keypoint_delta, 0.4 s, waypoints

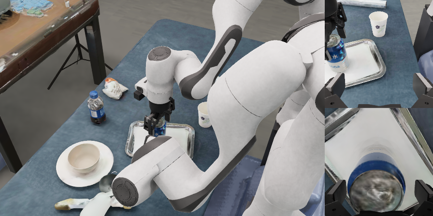R -7 942 861, 0 100 0, 63 0 78, 85. L 33 840 652, 34 56 75, 90 2 -43, 85. Camera 1035, 0 70 71, 100 0 0

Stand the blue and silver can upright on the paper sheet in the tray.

R498460501503501500503500500 L500500500496500502504500498
